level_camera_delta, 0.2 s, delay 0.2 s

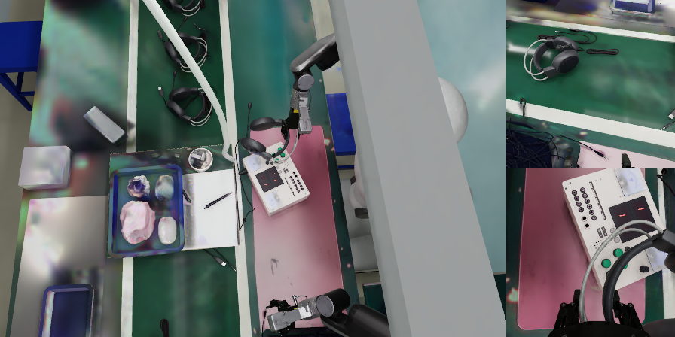R 147 1343 600, -9 89 -46, -99 -13 -7, 43. L 69 1324 -51, -62 76 -20, -31 0 95, 69. Camera 1499, 0 94 33, 100 0 0

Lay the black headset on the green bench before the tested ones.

R495508566500507499457 L500500500500500500501
